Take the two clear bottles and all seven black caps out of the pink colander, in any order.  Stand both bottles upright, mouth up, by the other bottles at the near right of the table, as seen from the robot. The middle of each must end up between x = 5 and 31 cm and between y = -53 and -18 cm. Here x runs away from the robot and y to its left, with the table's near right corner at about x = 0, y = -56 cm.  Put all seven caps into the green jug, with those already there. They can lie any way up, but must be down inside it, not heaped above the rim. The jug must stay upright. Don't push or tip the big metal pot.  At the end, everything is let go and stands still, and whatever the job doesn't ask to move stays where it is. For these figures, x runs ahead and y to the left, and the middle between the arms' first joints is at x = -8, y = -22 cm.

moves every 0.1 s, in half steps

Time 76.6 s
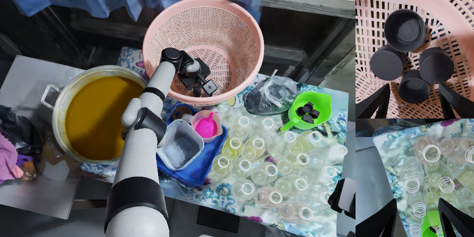C571 R578665249496600495411499545048e601578179 L495726361508600499421505439058e467634289

L502502500
hold
hold
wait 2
L500502498500500500495
L500500498500500500495
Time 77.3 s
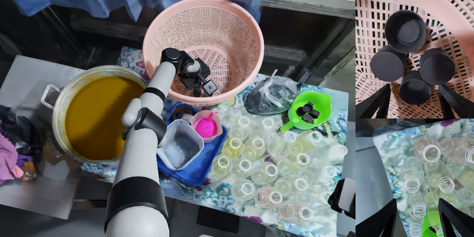C571 R578665249496600495411499545048e601578179 L496727360508600498421505439055e467634289

L498500500500500500490
L501496504500498498490
L498498502500498500490
L502502498500500500490
L502500500500500500490
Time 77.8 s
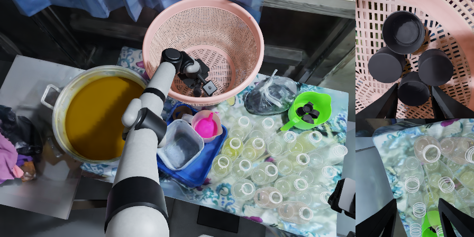C571 R578665249496600495411499545048e601578179 L495727360508600498421505439036e467634289

L500498502500500500490
L500498502500500500490
L500500500500500500490
L500500498500500500495
L500500498500500500495
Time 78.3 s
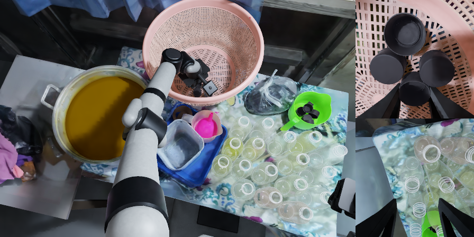C571 R578665249496600495411499545048e601578179 L496727360508600498421505439032e467634289

L498490502500500500495
L493484504500498500505
L489476506
L486468513
L488466513
